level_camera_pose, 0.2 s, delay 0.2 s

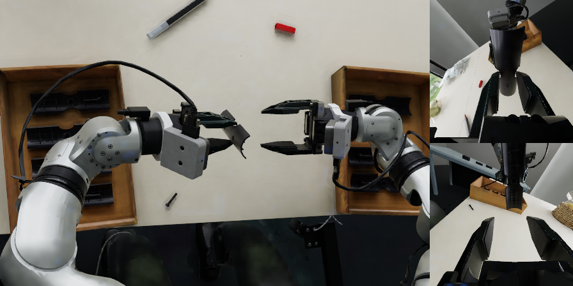R 242 743 127, -99 11 -6, -10 -41 91, 47. L 169 703 112, 97 22 10, -3 51 -86, 24. Camera 847, 21 97 13, 98 -21 0
R561686282401511494490459591047 L542676278597522510497551414024

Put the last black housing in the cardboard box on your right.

R554683284400501495495455589050 L542673279598516513504547412013
